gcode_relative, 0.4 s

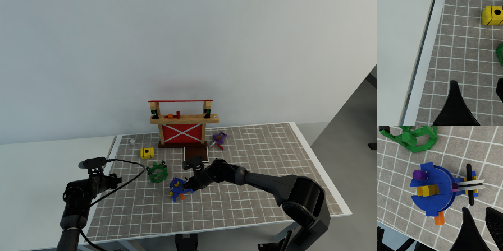R 256 3 105, 21 29 -93, 37 -91 -20, 18. L 261 346 175, 52 7 -85, 14 -99 0, 51. Camera -101 43 889, 67 -4 -75, -6 -100 0

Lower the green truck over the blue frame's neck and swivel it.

T1 G91 G1 X55.1 Y80.5 Z8.8 A-1.5 B-16.0 C-2.1 S24.8
T2 G91 G1 X0.1 Y0.3 Z0.4 A0.0 B0.0 C0.0 S50.7
